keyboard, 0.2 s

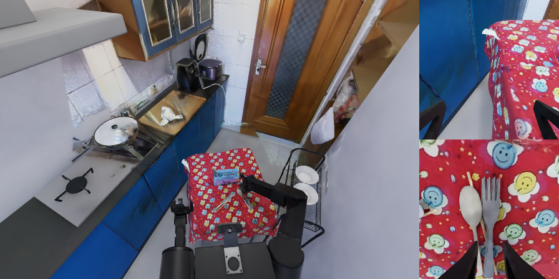R 251 1198 635, -2 100 6, 94 0 35, 29. L -199 1156 541, -8 39 92, 100 0 9, 99. Camera 1253, -1 71 70, 100 1 0

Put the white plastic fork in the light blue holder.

R> d4 f7 s1 k1
